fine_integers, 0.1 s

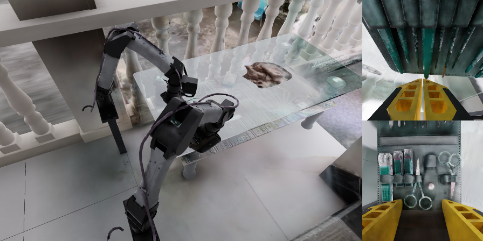R 345 -58 16, -11 43 -90, 97 25 0, 61. L 307 179 13, 1 29 -96, -97 -25 -8, 0. Camera 39 -555 791, 26 59 -76, 92 -40 0
34516,-5791,1617,-16871,-21738,-3948,6070,30718,17900,1311,-22948,17621,2534,0

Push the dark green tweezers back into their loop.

34440,-5948,1119,-16916,-21735,-3701,5992,30082,17898,1314,-22911,17624,2483,0
